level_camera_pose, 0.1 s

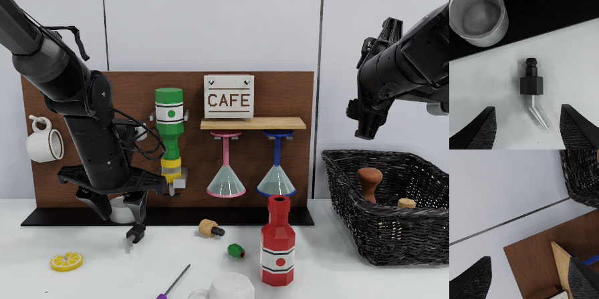R 202 104 682, -6 33 94, -26 90 -34, 63. L -156 292 657, 10 91 41, 96 1 -26, 51. Camera 355, 0 28 96, 100 0 0
R551526421494533594474590466063 L461573414510591541596501474051

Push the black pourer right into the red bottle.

R551526421494533594474590466064 L461575414510591541596501474050
